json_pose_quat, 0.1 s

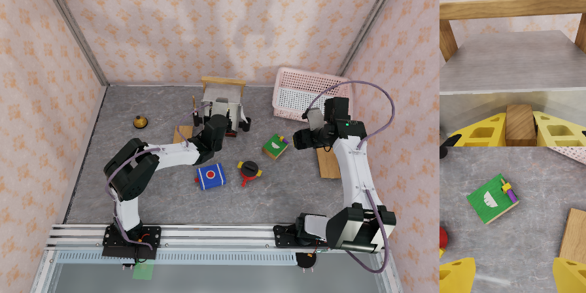R 289 -312 212, 46 9 -88, 20 -98 0, 61. L 428 -10 206, 98 -13 -18, -13 -99 0, 18. Camera -165 -1 939, 50 -1 -86, 0 -100 1
{"right": {"position": [0.289, -0.312, 0.212], "rotation": [0.024, -0.966, -0.099, -0.239], "gripper": 0.061}, "left": {"position": [0.428, -0.010, 0.206], "rotation": [0.041, 0.766, -0.052, 0.640], "gripper": 0.018}}

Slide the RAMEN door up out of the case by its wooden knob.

{"right": {"rotation": [0.024, -0.965, -0.099, -0.240]}, "left": {"position": [0.427, -0.009, 0.243], "rotation": [0.050, 0.757, -0.042, 0.651], "gripper": 0.000}}
